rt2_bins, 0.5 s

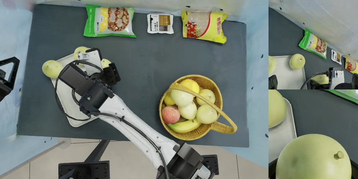R 408 121 111, 57 -4 -82, 20 -96 18, 77. L 368 316 332, 80 -27 -53, 13 -79 60, 92. Camera 268 24 711, 10 -3 -99, -5 -100 2

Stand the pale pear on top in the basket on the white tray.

0 120 171 116 118 114 148 70 128 128 128 128 128 128 13
